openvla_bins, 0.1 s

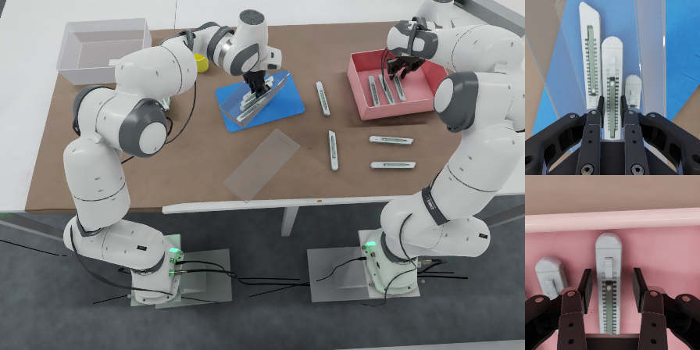R 522 -383 1223, 2 37 93, 99 -11 2, 42. L -24 -306 1179, 1 37 93, 66 69 -28, 22. Camera 1026, -2 -37 -93

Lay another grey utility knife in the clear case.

128 128 128 128 128 128 4 128 128 128 128 128 128 119
